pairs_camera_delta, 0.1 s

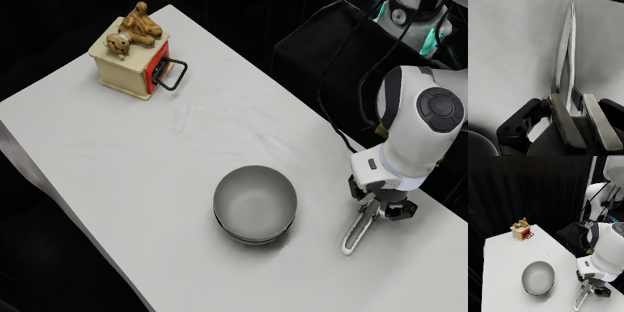R 290 117 900, 0 54 84, 81 49 -31, 28. Camera 842, 0 -55 -84

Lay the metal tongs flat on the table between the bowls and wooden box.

position x=-1 y=-31 z=-42 rotation rx=+0.2 ry=+0.0 rz=-0.1 grip=-28
